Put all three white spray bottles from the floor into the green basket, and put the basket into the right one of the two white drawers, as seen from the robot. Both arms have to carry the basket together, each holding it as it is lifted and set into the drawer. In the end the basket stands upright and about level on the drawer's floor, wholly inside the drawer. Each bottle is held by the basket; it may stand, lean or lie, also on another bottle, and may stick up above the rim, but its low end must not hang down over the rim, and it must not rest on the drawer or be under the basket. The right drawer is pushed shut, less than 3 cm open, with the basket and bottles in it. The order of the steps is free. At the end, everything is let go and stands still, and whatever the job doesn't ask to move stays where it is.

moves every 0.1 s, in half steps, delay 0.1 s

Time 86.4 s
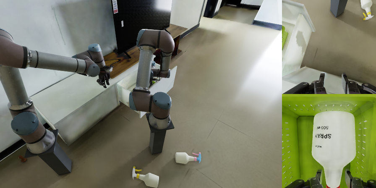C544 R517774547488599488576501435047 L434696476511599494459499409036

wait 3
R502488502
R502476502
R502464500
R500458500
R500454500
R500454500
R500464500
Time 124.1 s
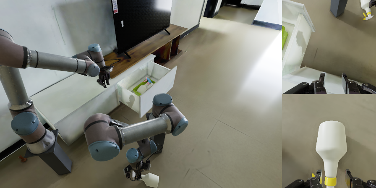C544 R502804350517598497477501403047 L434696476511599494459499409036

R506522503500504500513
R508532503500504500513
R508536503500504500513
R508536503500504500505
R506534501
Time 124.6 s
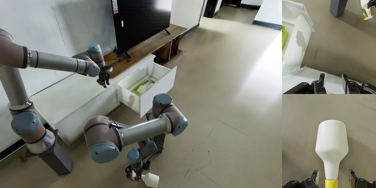C544 R503807350517598497476501403060 L434696476511599494459499409036

R506532501
R506530501
R506526501
R504524501
R504520501
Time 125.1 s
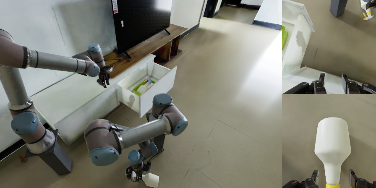C544 R504812351517598497475501403060 L434696476511599494459499409036

R502518498
R502516498
R502516498
R502514498
R502514498
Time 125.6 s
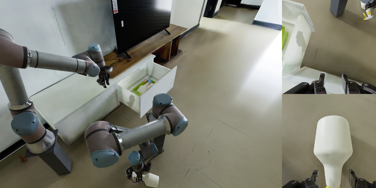C544 R504815351517598497475501403060 L434696476511599494459499409036

R502512500
R502512500
R502510500
R502510500
R502508498
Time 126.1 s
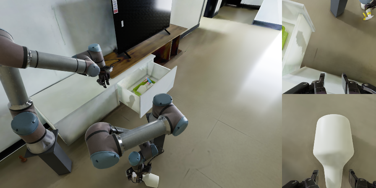C544 R505816351517598497475501403060 L434696476511599494459499409036

R502508498
R500508498
R500508500
R500508500
R502508500
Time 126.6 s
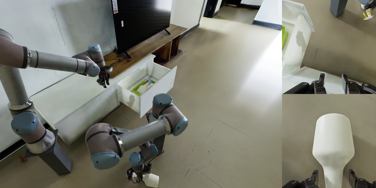C544 R505818350517598497475501403060 L434696476511599494459499409036

R502508500
R502508500
R500506500
R500504500
hold
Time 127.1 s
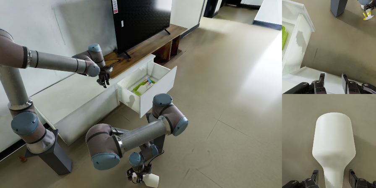C544 R505819351517598497475501403060 L434696476511599494459499409036

hold
hold
R500500500500500500460
R500500500500500500460
R500500500500500500460
hold
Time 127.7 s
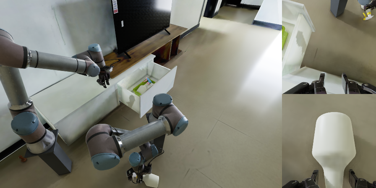C544 R505819351517598497475501403055 L434696476511599494459499409036

R500500500500500500460
R500500500500500500464
R500500500500500500471
R500500500500500500471
R500500500500500500471
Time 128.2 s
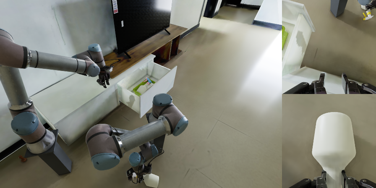C544 R505819351517598497475501403029 L434696476511599494459499409036

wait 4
R500488500
R500476500
R500464500
R498456498
R498452498
R500462500
R500474500
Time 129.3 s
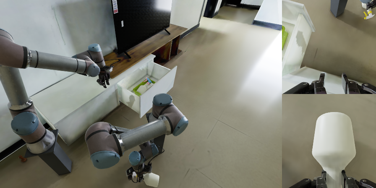C544 R505814350517598497475501403029 L434696476511599494459499409036

R500484500
R500492500
R500496500
hold
hold
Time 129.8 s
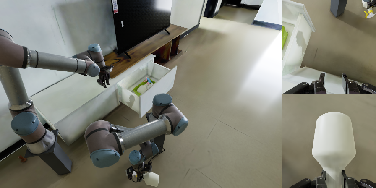C544 R505812351517598497475501403029 L434696476511599494459499409036

R492494501500502500490
R471484503500504502490
R439466509500508502490
R401444519500514502490
R365422537499520504490
R335398559499526504490
R315374590501530504490
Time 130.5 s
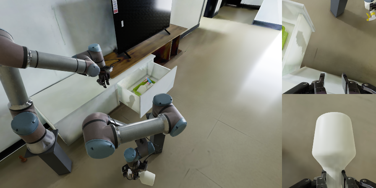C544 R497807352516599496471501404029 L434696476511599494459499409036

R307354623501534504490
R352382607501526504490
R362370633501528504490
R375358660501532504490
R385338695501536504490
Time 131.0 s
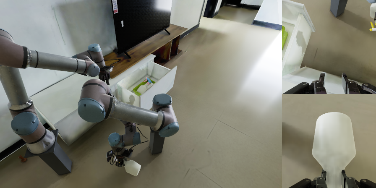C544 R469787367513599493456500410029 L434696476511599494459499409036

R416370662502530502490
R439362678502532502490
R466358689504534503490
R491350706504538503490
R503382663504530503490
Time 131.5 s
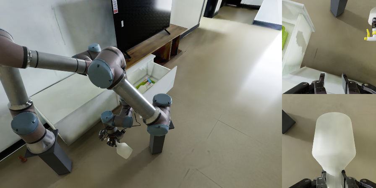C544 R456766394510599492441500419029 L434696476511599494459499409036

R526384661504530501490
R545390653504530501490
R562390650504532501490
R574396640502532500490
R580408620502530500490
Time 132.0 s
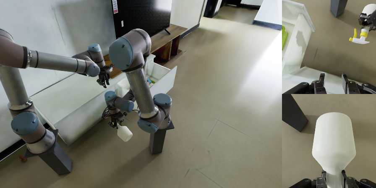C544 R459747419508599493428500430029 L434696476511599494459499409036

R578424596502526500490
R568442573502522500490
R552460550502516500490
R535474531500510498490
R521486516500506498490
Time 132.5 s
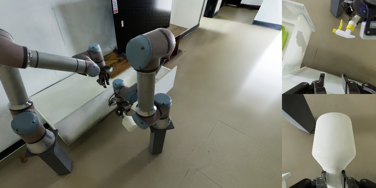C544 R470736433506600493420501440029 L434696476511599494459499409036

R511492508
R506496503
hold
hold
hold
